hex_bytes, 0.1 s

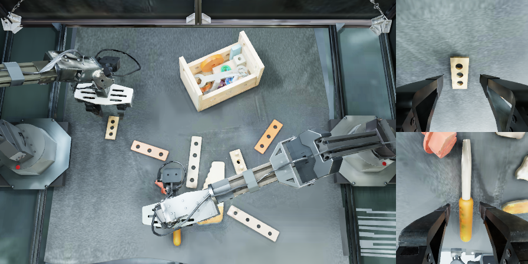R -62 1014 60, -1 100 0, 100 1 5, 39. L -251 986 345, 0 99 -16, 100 -2 -10, 49. Camera 1034, 0 96 29, 100 0 0

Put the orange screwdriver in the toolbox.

7FC8008028008008005E78058057FE800800800325
